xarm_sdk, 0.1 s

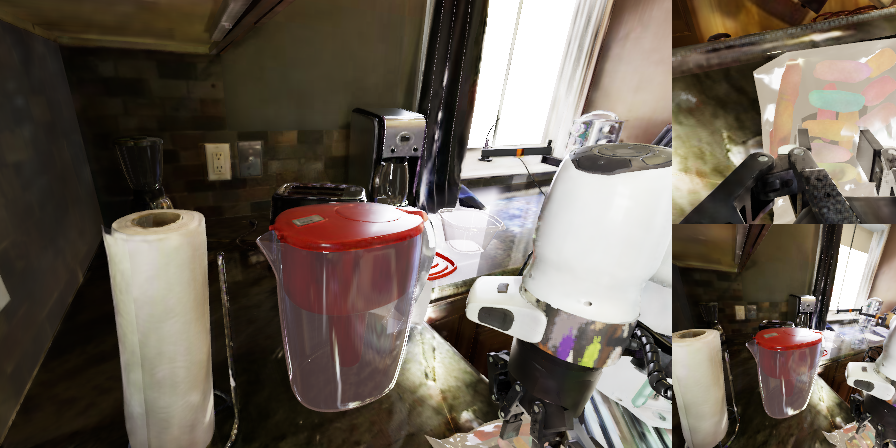R 213 286 20, 0 -1 -100, -57 82 0, 36. Camera 328 607 399, 33 -87 -36, -93 -37 3
arm.set_servo_cartesian([212.7, 286.5, 20.1, -179.7, -0.2, -145.0])
arm.set_gripper_position(349)

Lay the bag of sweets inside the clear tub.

arm.set_servo_cartesian([212.1, 286.3, 27.4, -179.8, -0.6, -145.0])
arm.set_gripper_position(0)
